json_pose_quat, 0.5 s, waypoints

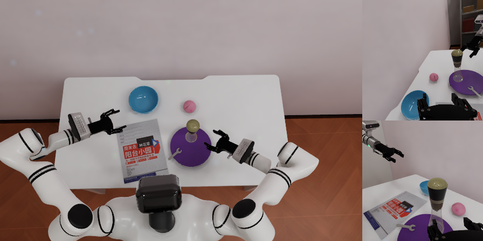R 333 -192 164, 54 72 -44, 80 -59 1, 62. L 392 195 263, 46 -76 -47, -89 -39 -25, 62. Camera 10 -42 1392, 32 -1 -95, -2 -100 1
{"right": {"position": [0.333, -0.192, 0.164], "rotation": [0.235, -0.757, -0.384, -0.474], "gripper": 0.062}, "left": {"position": [0.392, 0.195, 0.263], "rotation": [0.188, 0.679, -0.521, 0.482], "gripper": 0.062}}

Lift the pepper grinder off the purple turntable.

{"right": {"position": [0.337, -0.168, 0.152], "rotation": [0.242, -0.755, -0.403, -0.457]}, "left": {"position": [0.378, 0.183, 0.281], "rotation": [0.200, 0.651, -0.591, 0.432]}}
